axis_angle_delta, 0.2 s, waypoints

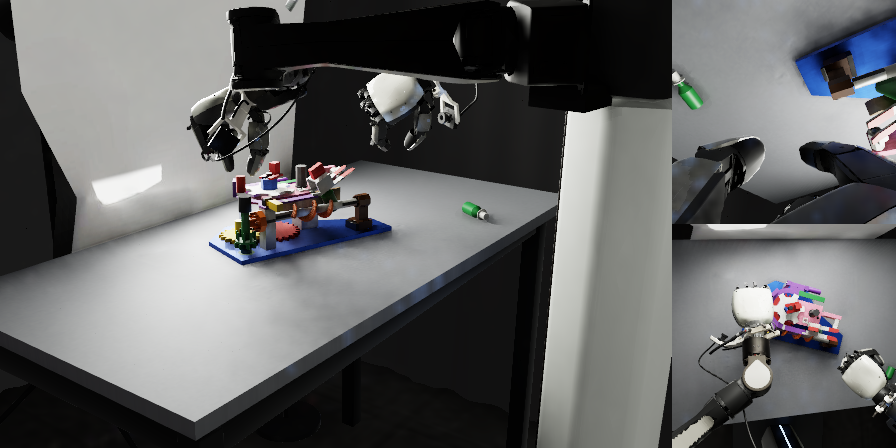R 366 -122 176, 24 -29 -93, 63 77 -8, 26, tips -12 -98 80, -12 -46 85, -23 -74 14, -41 -74 7, -58 -73 -5. L 499 157 159, 7 -33 -94, 98 21 0, 30, tips 11 -100 79, 13 -44 78, 18 -72 14, 35 -73 4, 53 -71 -3. Camera -527 1046 492, 64 -71 -31, -74 -67 0

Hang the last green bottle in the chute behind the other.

right position: -1.8 -4.2 -0.1; rotation: 0.54 -0.77 0.34 3.4; gripper: 3.3; thumb: 0.0 0.1 0.0; index: 0.0 -0.1 0.0
left gripper: 3.6; thumb: 0.0 0.1 0.0; index: 0.0 -0.1 0.0; middle: 0.0 0.0 0.0; ring: 0.0 0.0 0.0
